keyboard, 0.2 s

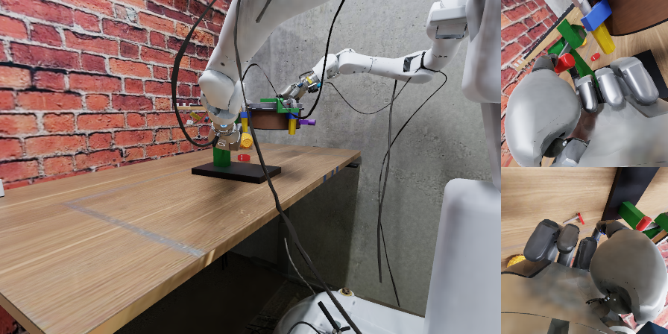R 117 32 1179, -23 82 -52, 59 -31 -75, 0, tips -51 -162 219, -56 -166 222, -30 -140 134, -6 -137 139, 10 -146 127. L -91 51 891, 11 -39 91, 19 91 37, 22, tips -57 155 217, -57 187 218, -28 153 120, -7 157 116, 12 161 110. Camera 242, 0 22 98, 100 0 0

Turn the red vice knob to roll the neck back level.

L> x22
